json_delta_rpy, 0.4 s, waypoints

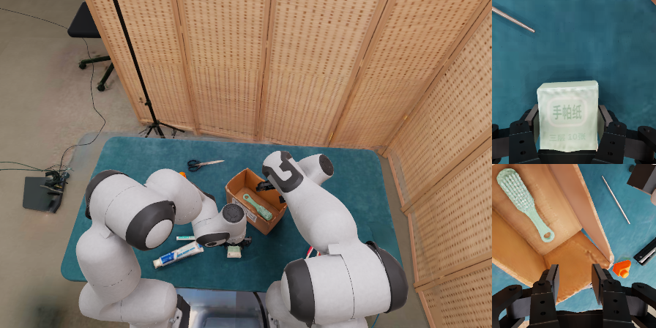R 423 -132 214, 19 51 -84, -37 83 42, 32. L 253 -23 24, -1 0 -100, 0 -100 0, 49. Camera -127 -47 1245, 54 -1 -84, 2 -100 2

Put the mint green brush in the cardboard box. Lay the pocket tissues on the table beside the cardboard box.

{"right": {"position": {"x": 0.0, "y": 0.0, "z": 0.3}, "rotation": {"roll": 0.0, "pitch": -0.1, "yaw": 0.1}}, "left": {"position": {"x": 1.4, "y": -1.6, "z": -2.3}, "rotation": {"roll": 0.3, "pitch": -0.3, "yaw": 0.5}, "grip": 0.11}}
